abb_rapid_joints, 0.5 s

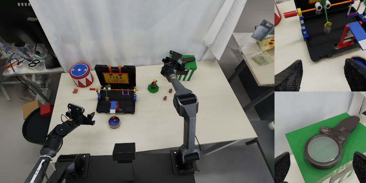R joints 4 128 -105 -66 42 85, 602 -344 206, 72 -51 -48, -58 -82 0, 88. L joints 1 49 -23 -44 25 55, 245 233 194, 71 -29 -64, -37 -93 0, 60. Camera -112 -33 950, 54 -3 -84, -5 -100 0
T_ROB_R: MoveAbsJ [3.9,127.6,-105.2,-66.3,41.7,85.0], vmax, fine, tool0;
T_ROB_R: g_MoveTo 88.3;
T_ROB_L: MoveAbsJ [0.7,49.4,-22.8,-44.3,25.2,55.4], vmax, fine, tool0;
T_ROB_L: g_MoveTo 60.2;

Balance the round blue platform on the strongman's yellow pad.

T_ROB_R: MoveAbsJ [5.7,121.1,-97.3,-56.9,41.9,78.4], vmax, fine, tool0;
T_ROB_R: g_MoveTo 37.2;
T_ROB_L: MoveAbsJ [1.7,55.5,-29.0,-43.7,25.2,47.1], vmax, fine, tool0;
T_ROB_L: g_MoveTo 77.8;
